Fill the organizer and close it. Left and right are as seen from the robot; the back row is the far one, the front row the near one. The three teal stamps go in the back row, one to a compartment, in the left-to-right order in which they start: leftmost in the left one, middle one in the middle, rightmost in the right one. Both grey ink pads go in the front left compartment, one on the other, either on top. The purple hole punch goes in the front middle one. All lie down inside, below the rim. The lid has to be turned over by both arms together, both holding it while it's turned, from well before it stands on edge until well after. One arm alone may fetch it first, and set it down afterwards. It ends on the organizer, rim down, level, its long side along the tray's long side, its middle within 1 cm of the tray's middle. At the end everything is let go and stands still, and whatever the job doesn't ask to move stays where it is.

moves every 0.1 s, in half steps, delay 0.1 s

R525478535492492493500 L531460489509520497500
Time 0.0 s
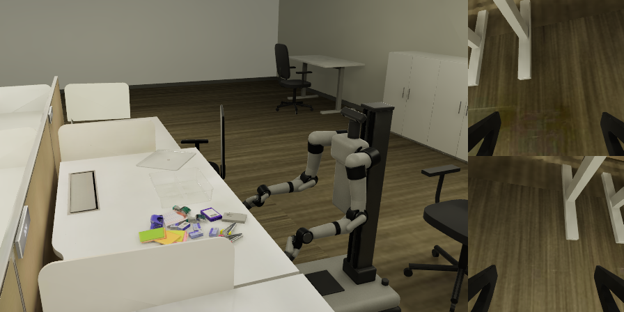C520 R495787773424564489469478593089e612736801 L541793644435569467473520594089e650736686

R549454572485484487500 L562420477519542491500
R556436603488482486500 L580394454514548488500
R561442594488482484500 L576396457509548484500
R551428572489484488500 L563394480509548484500
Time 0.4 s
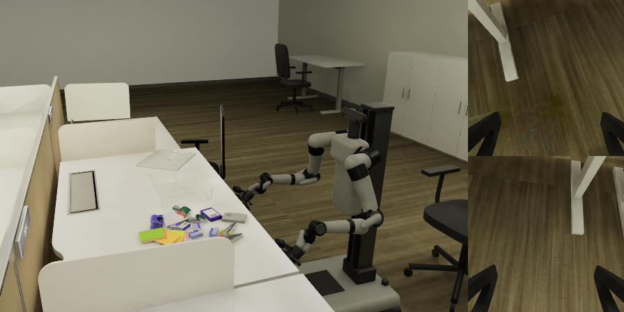C520 R503776787430568477461491592089e618735814 L551776640433574494500509600089e662729672

R537414568492486491500 L558392483506546481500
R524404556494490494500 L547384483500542479500
R515396551497492497500 L537378489496540480500
R507390538497494501500 L521366494493540483500
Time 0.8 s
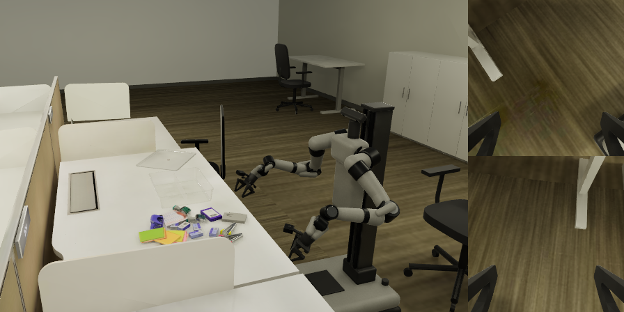C520 R509758802436569468455500589089e622730827 L562755638446582518532500595089e669710654

R501388536499498502500 L517366493489538482500
R497386530 L516366497489536482500
R490376532499498504500 L514362496486536483500
R493422517 L506414495490522491500
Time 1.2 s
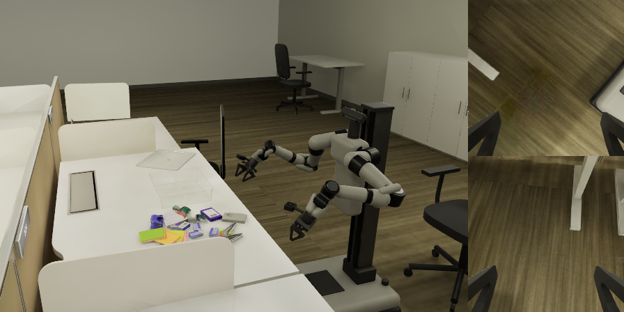C520 R509737811435569467456502590089e619724832 L566729638463589526556499583089e668688645

R499472497 L500470494496506499500
R506504487 L503510499
R505506489 L504512501
R504502489
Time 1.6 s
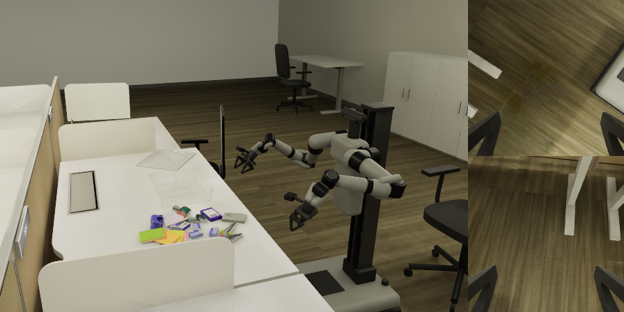C520 R508729814433567468457500590089e616721834 L566721637467591526561500579089e667679643

R503502490
R502500492
hold
hold
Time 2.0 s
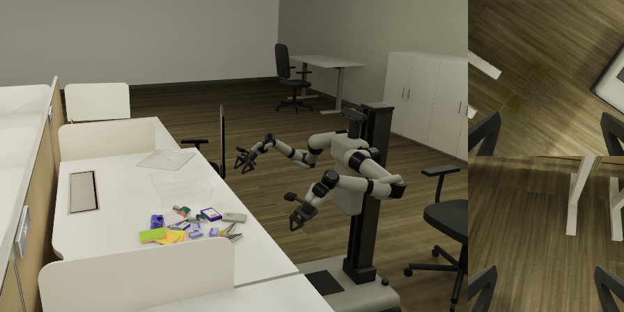C520 R508729813434568467456500590089e616721834 L566721637467591526561500579089e667679643

hold
hold
R500486500e500486500 L500486500e498484499
R500472500e500472500 L500472500e498468499
R498462506e503460499 L499464496e498460499
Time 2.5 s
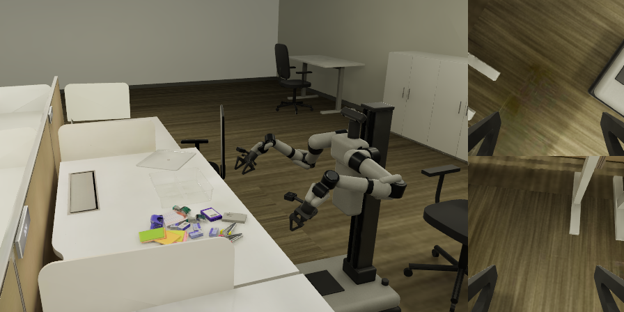C520 R509729812436568465454502589089e616720834 L566721638467590527561499579089e667678643

R496452507e503452497 L499456497e497454501
R496448505e501452498 L501452498e497452501
R496452505e503454497 L500456500e497456501
R496450507e503450497 L501456498e497454501
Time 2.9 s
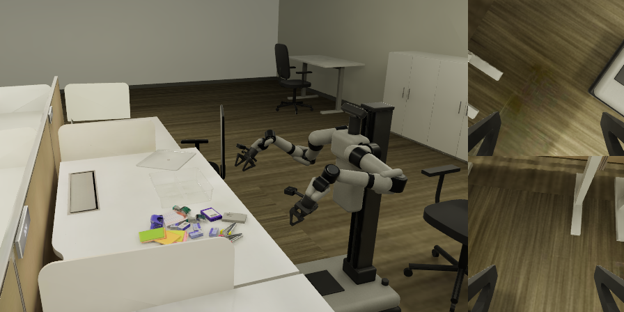C520 R509723812436568465454502589089e616714835 L566714638466590526561500579089e667671643

R496448505e501450498 L502456501e497454501
R496454507e504452495 L502460501e497456501
R495450511e504450495 L502456501e497454501
R496448507e501450496 L502454501e497454501
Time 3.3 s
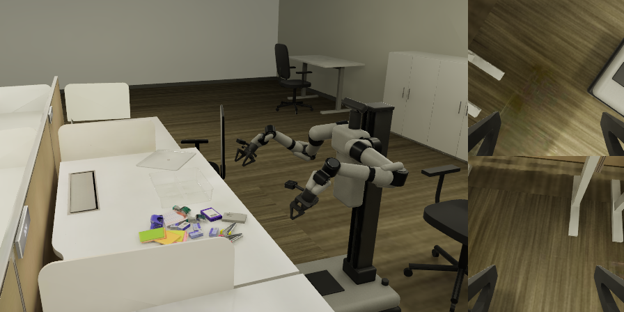C520 R509716812436568465454502589089e616707835 L566707638466590526561500579089e667664643

R496454505e504452495 L502458501e497456501
R495450509e504448493 L500456500e497454501
R496448507e504448495 L501454498e497452501
R496450505e501452496 L502456501e498454499
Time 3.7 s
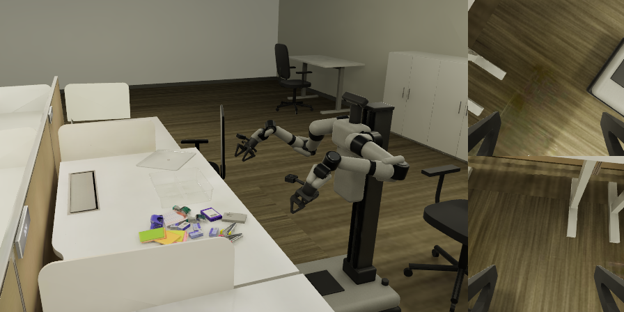C520 R509708812436568466454502589089e616700835 L566700637466590526561500579089e667657643

R497454503e501454496 L502460501e497456501
R496450507e504450495 L502456501e497454501
R496448505e501450496 L502454501e497454501
R497454503e504454495 L502458501e497456501
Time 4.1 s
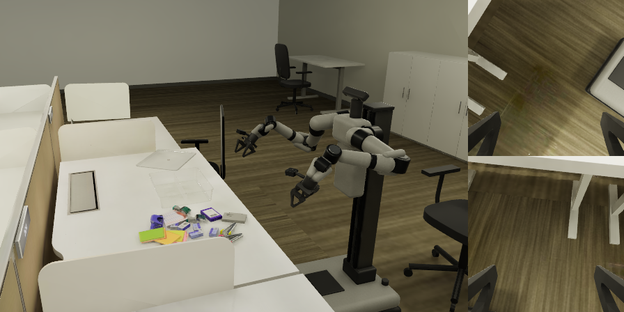C520 R509702811436568465454503589089e616693835 L566693638466590527561500579089e667650643

R495452509e504450495 L502456501e497454501
R496448507e501450496 L502456501e497452501
R496454505e504452495 L500458500e497456501
R495450509e504448495 L501454498e497454501
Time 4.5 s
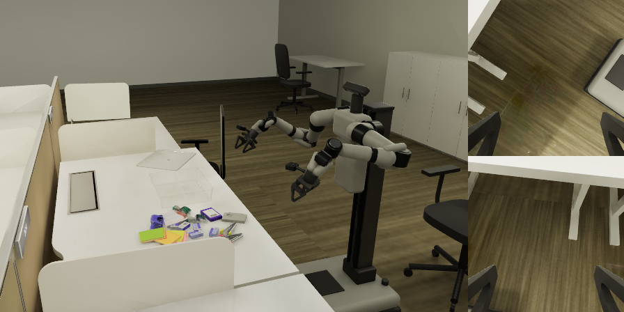C520 R509695811436568465454502589089e616686835 L566686638466590527561499579089e667644643

R496448507e501448496 L500452500e497454501
R497450503e501452496 L502458501e497454501
R497454503e501454496 L502458501e497456501
R496452507e504450495 L502454501e497452501
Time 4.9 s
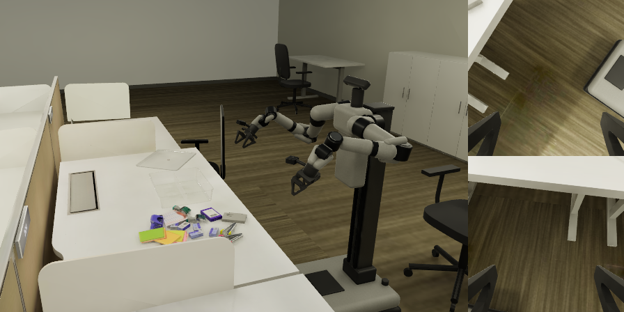C520 R509688812436568465454502589089e616679835 L566679637466590526561500579089e667637643

R496450505e501450496 L502456501e497452501
R497454503e504454495 L500458500e497456501
R495452509e504450495 L500456500e497454501
R496448507e501450496 L499454502e497454501
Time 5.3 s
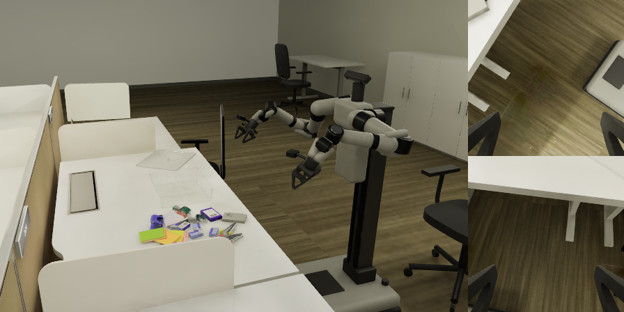C520 R509681812436568465454502589089e616672835 L566672637466590526561500579089e667629643

R496454505e504452495 L502458501e497456501
R495452509e504448495 L502456501e497454501
R496454507e504454495 L502462501e497458501
R497470503e501472496 L502476501e497472501
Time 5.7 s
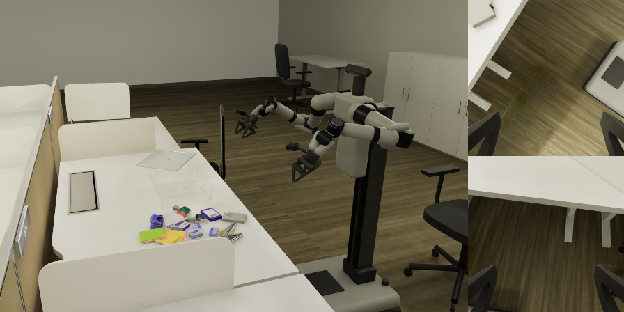C520 R509673812435568466455501589089e616665835 L566665637466590526561500579089e667623643

R496486505e501486496 L502488501e497488501
R496492505e503492497 L502496501e497494501
R496494505e503492497 Le497496501
R497494503e503494497 L500496500e497496501
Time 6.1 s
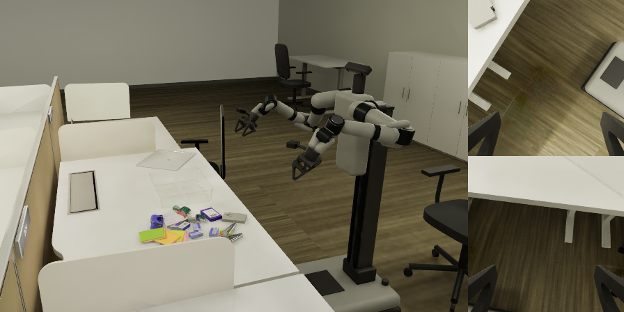C520 R509672812435568466454501589089e616663835 L566663637466590526561500579089e667621643

R497494503
R497494503
R499496504
R499496504
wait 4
B505499500
B510499500
B515498501
B518498501
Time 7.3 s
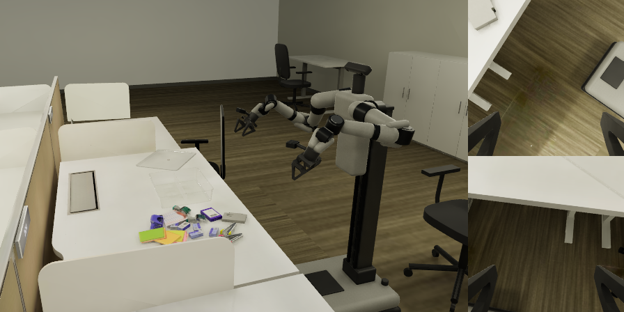C520 R508671812435568466455501589089e615663835 L565663637466590526561500579089e666620643

B519497500
B519497500
B519497500
B520497500
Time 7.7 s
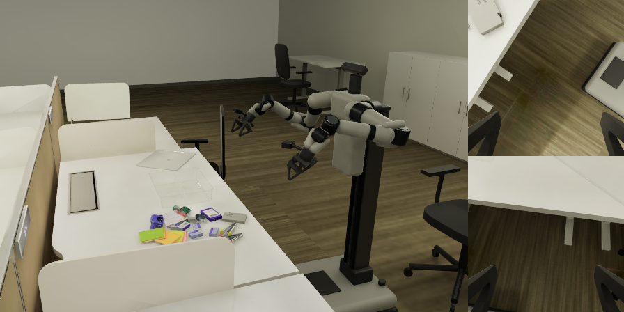C520 R503671811435568466454501589089e610663834 L560663636466590526561500579089e662620642

B520497501
B520497501
B519497500
B519497500
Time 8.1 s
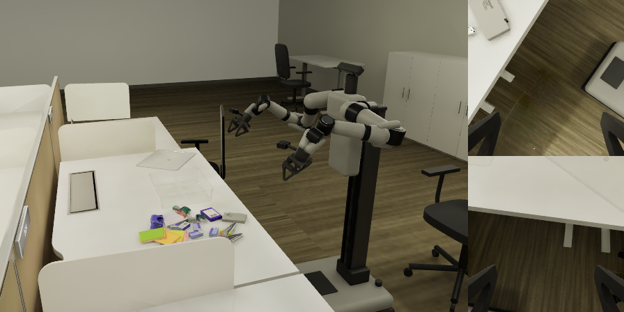C520 R498671810435568466454501589089e605663833 L555663635466590526561500579089e657620641

B519497500
B519497500
B520497501
B520497501
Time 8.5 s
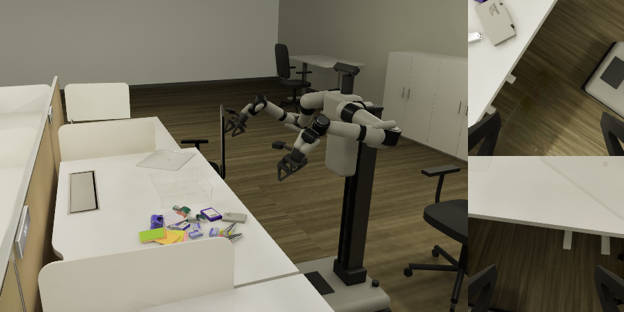C520 R493671809435568466454501589089e600663832 L551663634466590526561500579089e652620640

B520497500
B519497500
B519497500
B519497501
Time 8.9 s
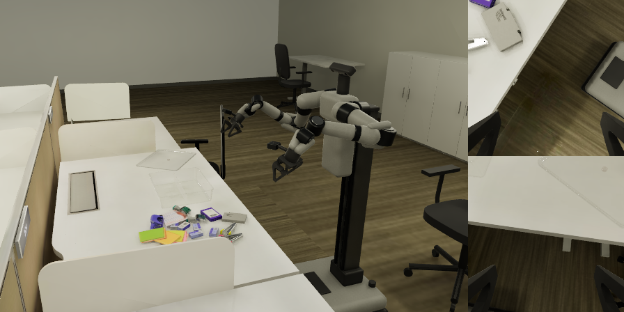C520 R488671808435568466454501589089e595663831 L546663633466590526561500579089e647620639

B519497501
B519497500
B519497500
B519497501
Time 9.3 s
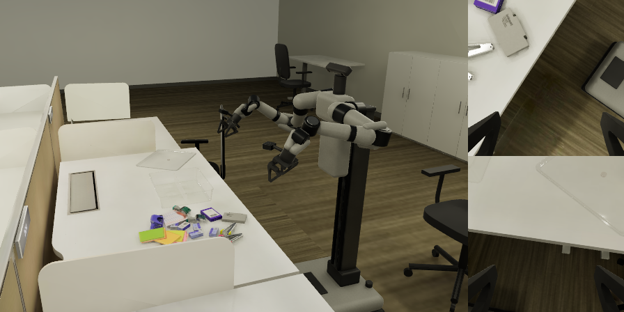C520 R483671807435568466454501589089e590663830 L541663633466590526561500579089e642620638

B520497501
B520497500
B520497500
B519497501
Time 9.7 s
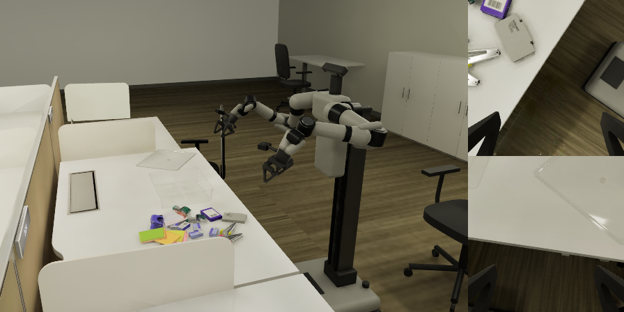C520 R478671806435568466454501589089e585663829 L536663632466590526561500579089e637620637

B519497501
B519497500
B519497500
B520497500
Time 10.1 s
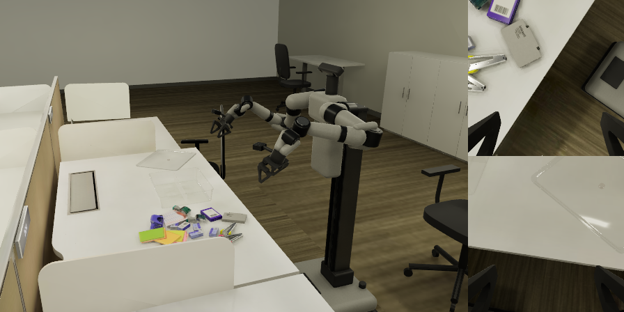C520 R473671805435568466454501589089e581663828 L531663631466590526561500580089e633620636

B520497500
B520497501
B519497501
B519497500
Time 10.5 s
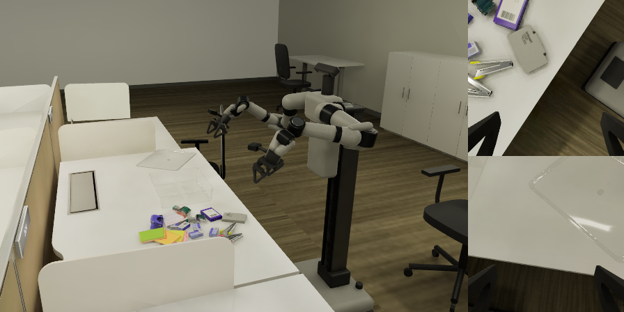C520 R468671804435568466454501589089e575663827 L526663630466590526561500580089e628620636

B519497500
B519497501
B520497501
B519497500
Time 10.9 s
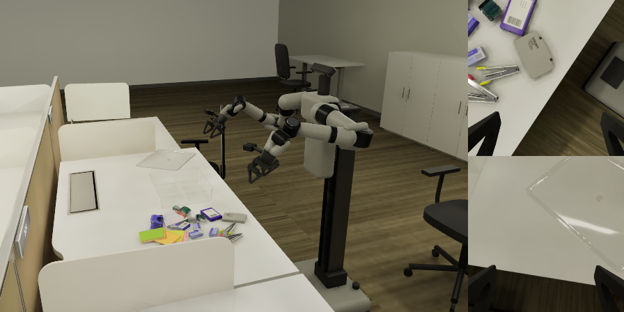C520 R464671803435568466454501589089e571663826 L521663629466590526561500580089e623620635

B519497500
B519497500
B519497501
B520497501
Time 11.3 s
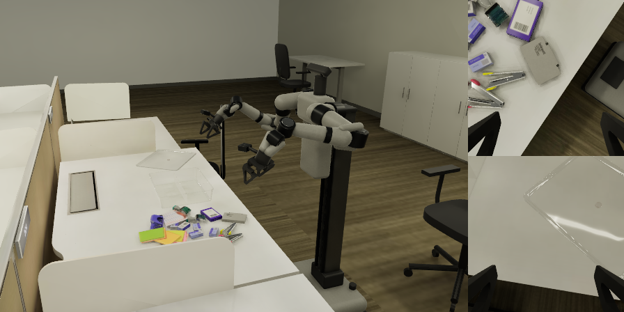C520 R459671802435568466454501589089e566663825 L517663628466590526561500580089e618620634

B520497500
B520497500
B519497500
B519497501
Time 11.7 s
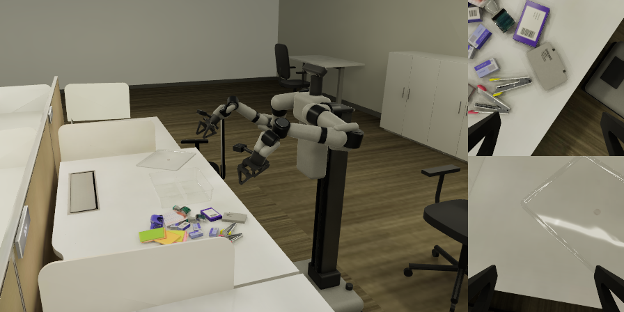C520 R454671801435568466454501589089e561663824 L512663627466590526560500580089e613620633

B519497501
B519497500
B520497500
B520497500
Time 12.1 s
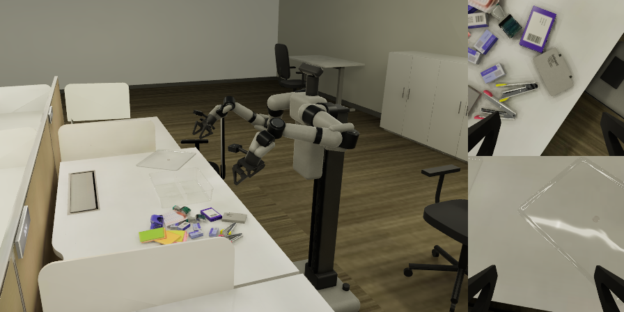C520 R449671800435568465454501589089e556663824 L507663626466590526560500580089e608620632

B520497501
B519497501
B519497500
B519497500
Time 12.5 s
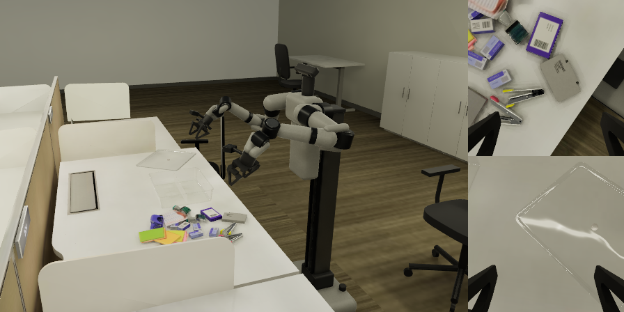C520 R444671799435568465454501589089e551663823 L502663625466590526560500580089e603620631

B519497500
B519497500
B519497501
B519497501
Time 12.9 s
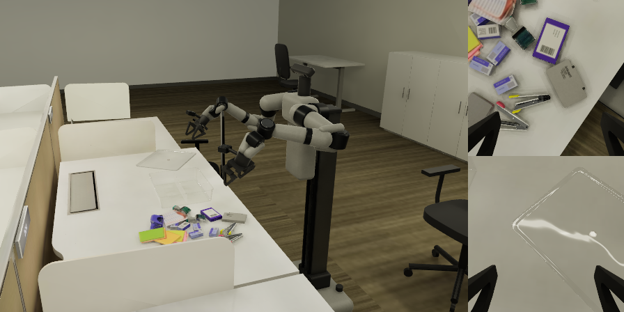C520 R439671798435568465454501589089e546663822 L497663624466590526560500580089e598620630

B520497500
B520497500
B520497501
B520497501
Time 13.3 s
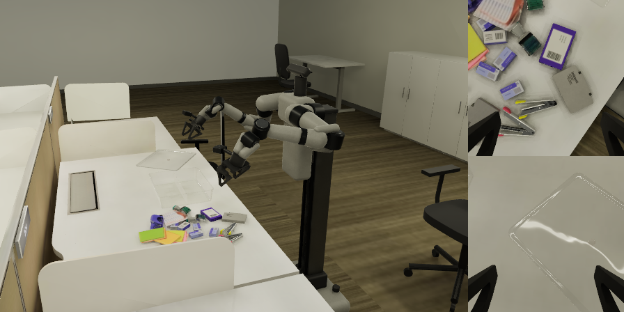C520 R434671797435568465454501589089e541663821 L492663623466590526560500580089e594620629

B519497500
B519497500
B519497500
B519497500
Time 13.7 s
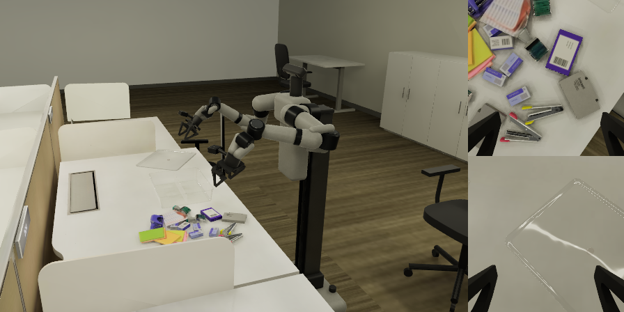C520 R429671796435568465454501589089e536663820 L487663622466590526560500580089e589620628

B519497501
B519497501
B519497500
B520497500
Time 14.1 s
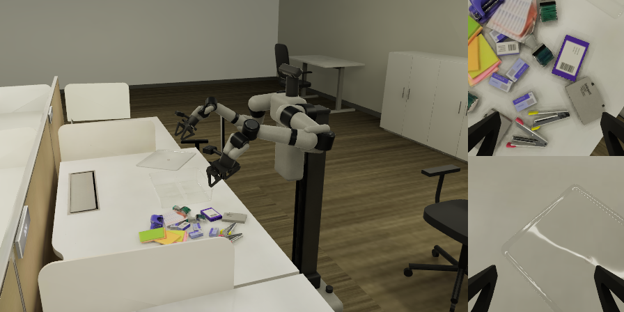C520 R424671795435568465454501589089e531663819 L482663621466590526560500580089e584620627

B520497500
B520497501
B519497501
B519497500
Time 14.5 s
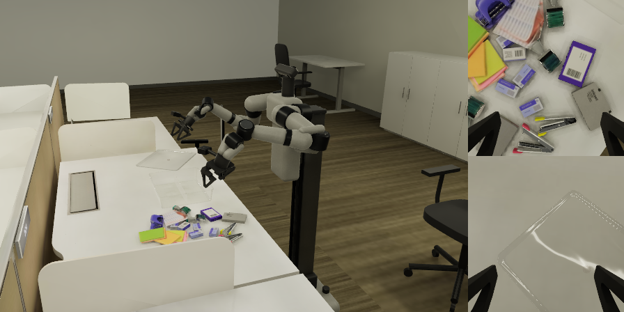C520 R419671794435568465454501589089e526663818 L477663620466590526560500580089e579620626

B519497500
B519497501
B519497501
B519497500
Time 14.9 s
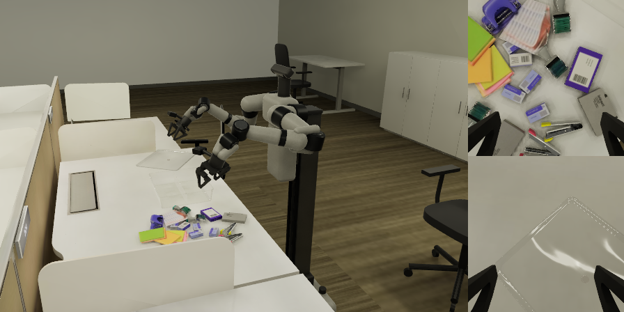C520 R414671793435568465454501589089e521663817 L473663619466590526560500580089e574620626

B519497500
B520497500
B520497500
B520497501
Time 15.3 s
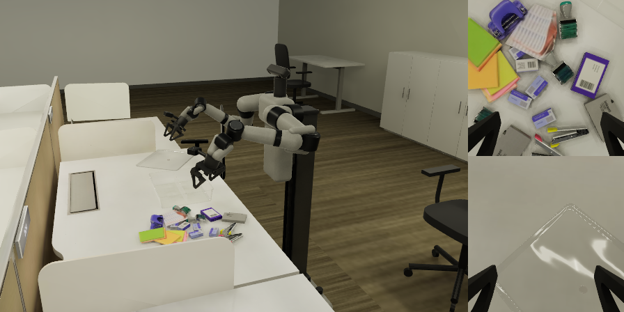C520 R409671792435568465454501589089e516663816 L468663618466590526560500580089e569620625

B520497501
B519497500
B519497500
B519497501
